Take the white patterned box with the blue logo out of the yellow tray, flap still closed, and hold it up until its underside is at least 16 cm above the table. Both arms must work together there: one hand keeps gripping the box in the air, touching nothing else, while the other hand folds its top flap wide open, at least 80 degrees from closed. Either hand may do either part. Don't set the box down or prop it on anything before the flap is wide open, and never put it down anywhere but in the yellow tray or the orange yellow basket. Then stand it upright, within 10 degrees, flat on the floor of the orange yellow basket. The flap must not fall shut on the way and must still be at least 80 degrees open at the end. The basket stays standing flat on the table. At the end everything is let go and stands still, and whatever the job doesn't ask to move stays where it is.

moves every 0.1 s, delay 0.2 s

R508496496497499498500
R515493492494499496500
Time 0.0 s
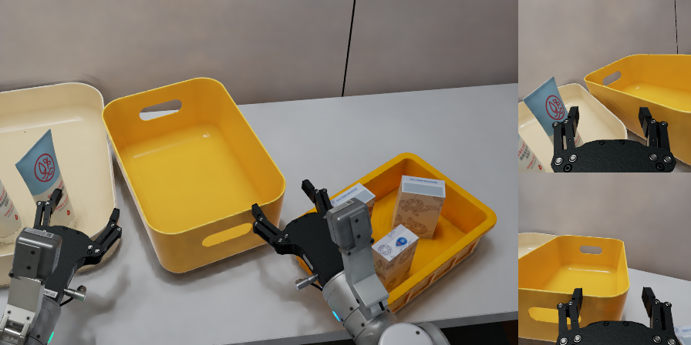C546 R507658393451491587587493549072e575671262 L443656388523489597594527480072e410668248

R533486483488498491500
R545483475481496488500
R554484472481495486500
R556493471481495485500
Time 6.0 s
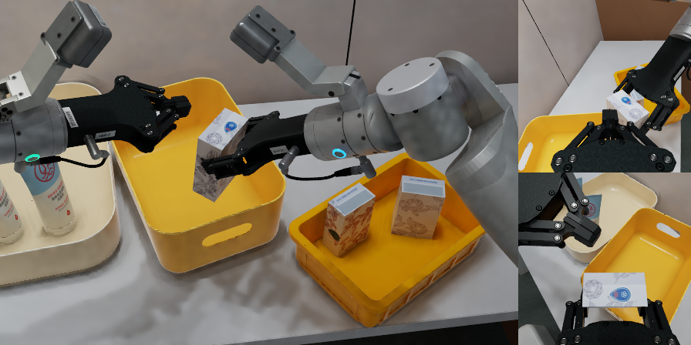C546 R486629384426555539547501588054e590628312 L483612385584526548544521413000e402634290

L503500500
hold
hold
hold
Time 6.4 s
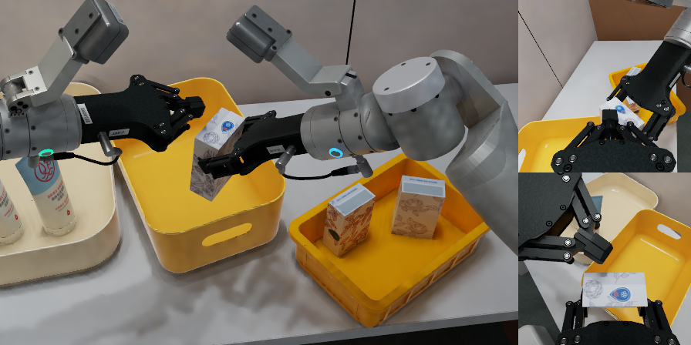C546 R487629385427556540548500588054e591625312 L485613385584527547542520412000e404634291

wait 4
L502507500
L505514501
L505515500
L503511499
L503506498
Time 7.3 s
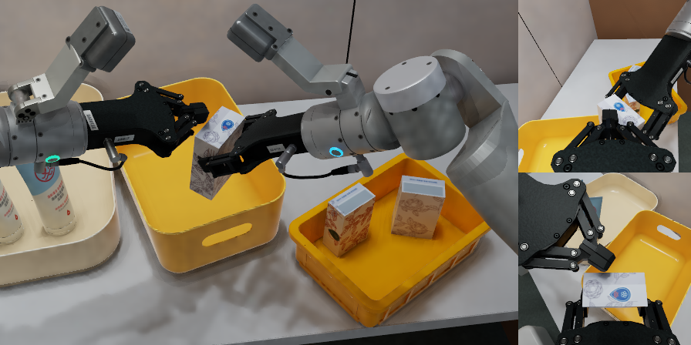C546 R487629385427556540548500588054e591625312 L487616386584527547542520412000e404635291

L505504497
L505503497
L505503497
L503501498
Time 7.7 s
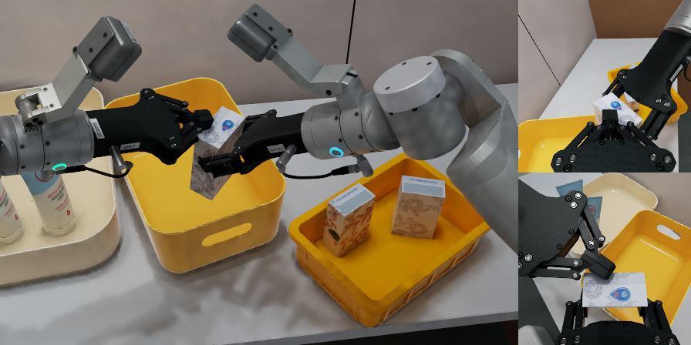C546 R487629385427556540548500588054e591625312 L488617385584526547543521412000e405636290

L503498498
L504495497
L505493497
L507493496
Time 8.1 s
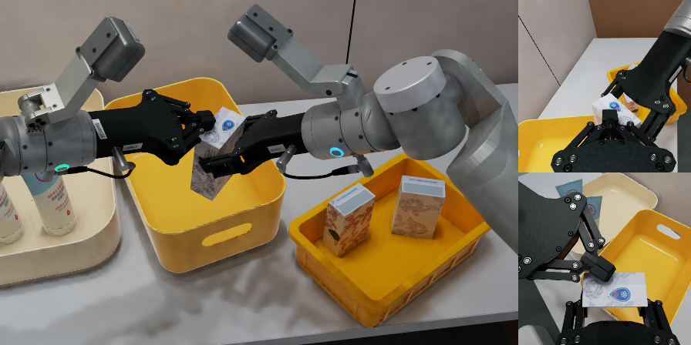C546 R487629385427556540548500588054e591625312 L488617385584527547543520412000e405636291

L508494495
L511496493
L513497492
L512501493
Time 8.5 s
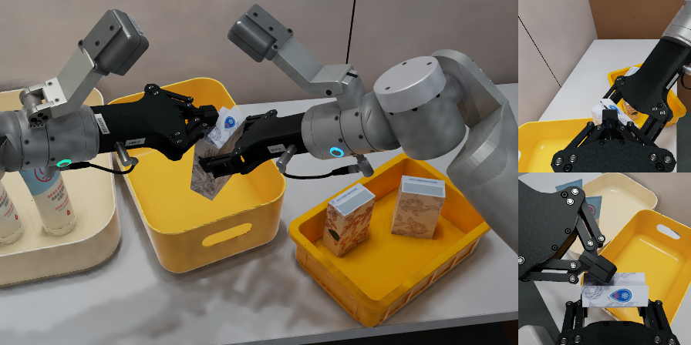C546 R487629385427556540548500588054e591625312 L490614384584527548543521412000e406636291

L509502496
L502499498
L495495500
L488485500
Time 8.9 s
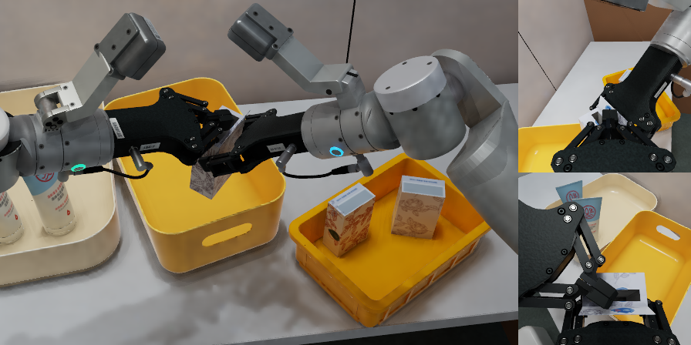C546 R487628385427556540548500588054e591625312 L493615382584527547542520412000e406636292

L484477500
L489483500
L495493501
hold
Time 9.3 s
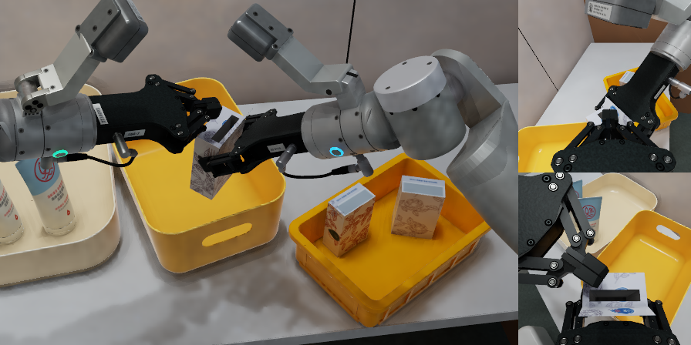C546 R487629385427556540548500588054e591625312 L489609382584527547542521412000e405633292

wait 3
R498501504499501499490 L489497494
R496502509499503499490 L479495489
R491503522499507498490 L463492483501500500540
R487505531497510498490e476493516 L453491478500500500540
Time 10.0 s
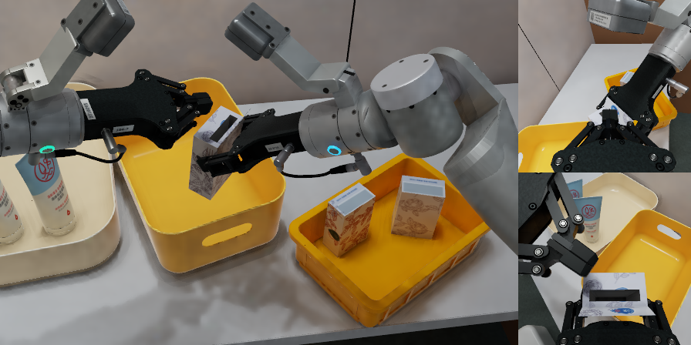C546 R486629387428557541549500587054e588624314 L485607380585527546542520412000e401632289

R481507542497514497490e465490520 L452491480500499500540
R480510552497517495490 L459492481500499500540
R475513552496517495490 L472495487500500500532
R476514553495517495490 L482497492501500500519
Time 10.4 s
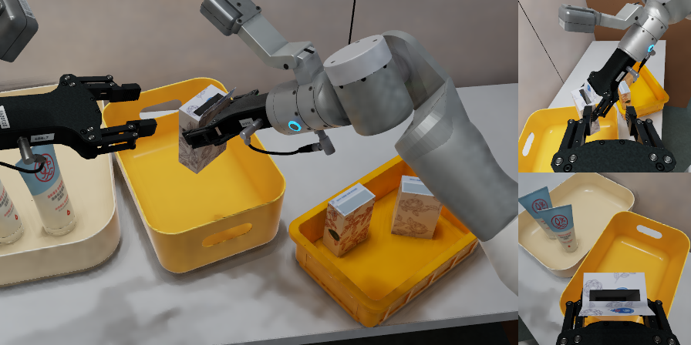C546 R480632404440562551565501576054e575622321 L467603372585526546542520411054e392631282

R479517547496515496490e447478512 L492500497500500500506
R483518542497514496490e453475507 L497501499
R492514531498511496490
R495508519499507498490
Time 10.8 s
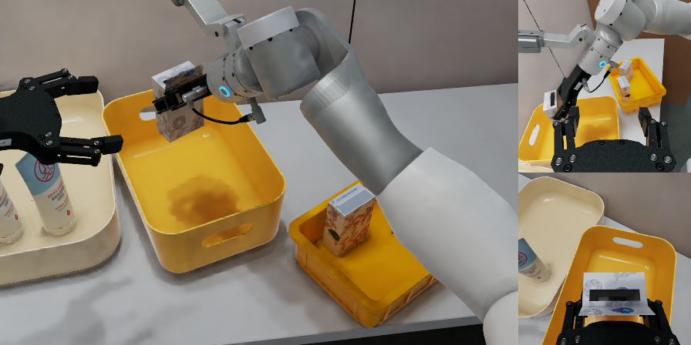C546 R471638423456568559580501560054e555617327 L462602370585526546542521411072e389631279

R501504510500503499490
R502502503
R502501502
R503501502
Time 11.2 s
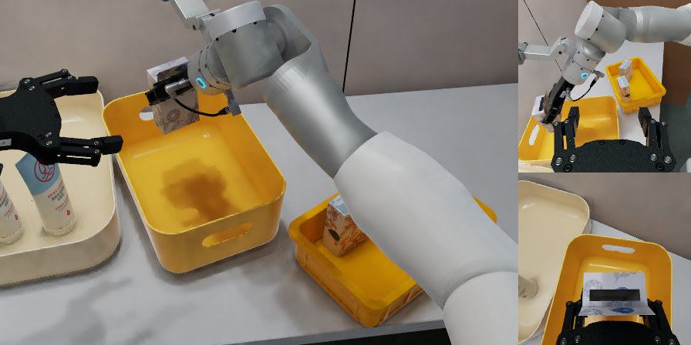C546 R469640427460569560583500555054e546613328 L462602370585526546542521411072e389631279

R503500502
R502500502
R502500502
hold
hold
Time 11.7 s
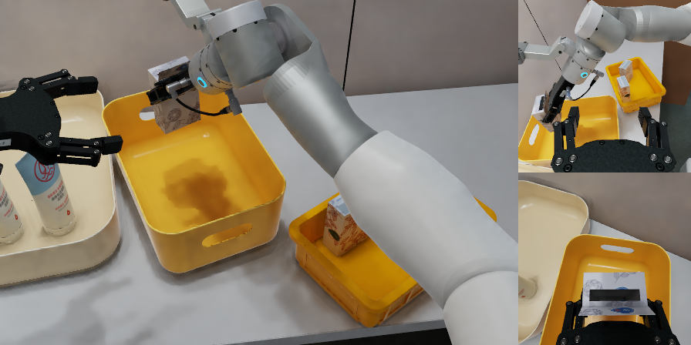C546 R470640428460569560583500555054e547614328 L462602370585526546542521411072e389631279

hold
R500508500
R500516500
R500537499
R500551498
R500561497
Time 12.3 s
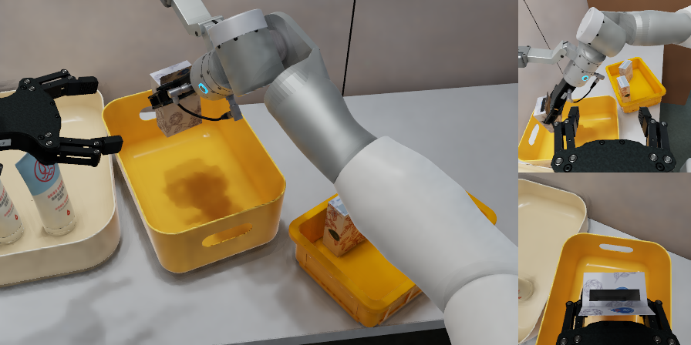C546 R470646429460568562584500555054e547617327 L462602370585526546542521411072e389631279

R500561497
R501548497
R500535497
R498520498
